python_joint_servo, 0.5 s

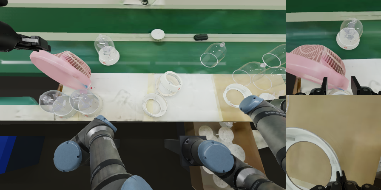R joints -127 -80 -142 -37 99 43, 236 -596 84, 24 2 -97, -95 -18 -24, 3. L joints -45 -53 -111 -86 69 42, 376 361 413, 48 -2 -88, -2 -100 1, 40. Camera 77 2 758, 33 -1 -94, 0 -100 1
right.servo_j([-2.214, -1.392, -2.482, -0.653, 1.733, 0.750])
right.gripper.move(0.003)
left.servo_j([-0.778, -0.931, -1.943, -1.492, 1.212, 0.741])
left.gripper.move(0.040)

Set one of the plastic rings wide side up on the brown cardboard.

right.servo_j([-2.353, -1.432, -2.496, -0.610, 1.769, 0.794])
right.gripper.move(0.000)
